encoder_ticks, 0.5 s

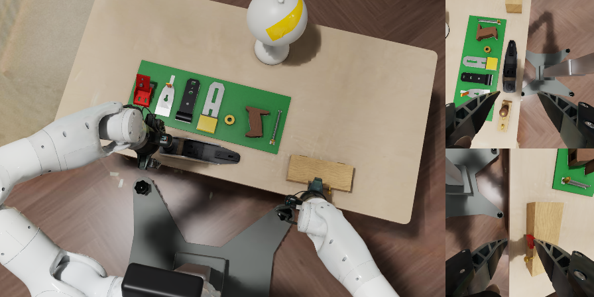R joints -8 -5 -24 -121 3 36 36, 348 -315 61, 34 -2 -94, 94 -1 34, 56. L joints -42 -45 52 -111 -65 33 -42, 376 137 202, 2 -25 -97, -100 -6 -1, 70. Camera 163 -93 1413, 20 5 -98, 20 -98 -1
1954,1989,1780,669,2082,2460,2457,56,1572,1538,2645,784,1312,2418,1569,70

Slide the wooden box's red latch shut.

2009,2076,1823,575,2045,2466,2570,56,1572,1538,2645,784,1312,2418,1569,71
